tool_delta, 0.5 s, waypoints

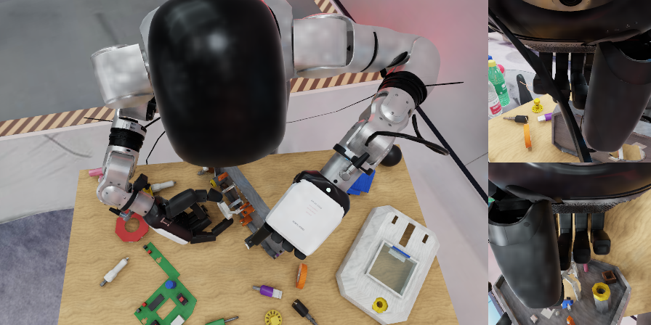R -45 639 166, 94 -18 29, 33 72 -61, 42, tips 7 80 205, -10 176 199, -14 78 131, -32 80 122, -51 87 115. L 60 552 121, -34 86 38, 72 -2 70, 58, tips -51 -74 189, -71 -187 184, -50 -79 119, -66 -79 108, -83 -84 96. Camera 895, 0 92 40, 100 0 0

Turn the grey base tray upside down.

R500500500500500500477t500499500r500500500 L493497532500499501497t500500500i500500500
